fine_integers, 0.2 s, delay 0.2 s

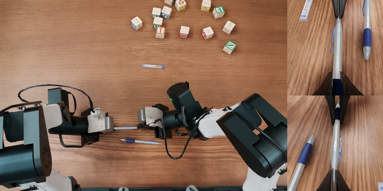R 218 55 20, -7 84 -54, 100 7 -1, 5. L 215 152 14, 5 -79 -61, -100 -8 2, 11. Camera 30 54 898, 32 -1 -95, -1 -100 0
21770,5477,2023,-15482,-16579,-8329,454,21455,15227,1387,17560,-16079,8417,1066

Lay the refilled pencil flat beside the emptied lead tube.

21850,5294,1703,-15751,-16527,-8181,122,21544,15132,1522,17437,-16003,8467,902
